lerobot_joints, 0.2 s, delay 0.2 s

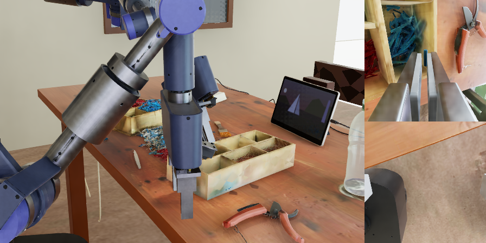R joints 119 -68 -67 -105 13 139 -4, 425 -480 111, 3 1 -100, -2 -100 -1, 90. L joints 5 101 14 -54 -78 44 -118, 527 -224 117, 27 -48 -84, 39 -74 55, 4. Camera 312 -1129 452, 16 94 -30, 99 -17 1
{"right_j1.pos": 119.3, "right_j2.pos": -68.4, "right_j3.pos": -66.8, "right_j4.pos": -105.3, "right_j5.pos": 13.1, "right_j6.pos": 138.6, "right_j7.pos": -4.2, "right_grip.pos": 99, "left_j1.pos": 5.2, "left_j2.pos": 100.8, "left_j3.pos": 14.0, "left_j4.pos": -54.5, "left_j5.pos": -78.0, "left_j6.pos": 44.0, "left_j7.pos": -117.7, "left_grip.pos": 5}

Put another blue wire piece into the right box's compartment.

{"right_j1.pos": 119.2, "right_j2.pos": -68.6, "right_j3.pos": -67.0, "right_j4.pos": -105.4, "right_j5.pos": 13.0, "right_j6.pos": 138.6, "right_j7.pos": -4.0, "right_grip.pos": 99, "left_j1.pos": 5.3, "left_j2.pos": 101.3, "left_j3.pos": 14.0, "left_j4.pos": -54.0, "left_j5.pos": -78.1, "left_j6.pos": 43.7, "left_j7.pos": -118.5, "left_grip.pos": 0}
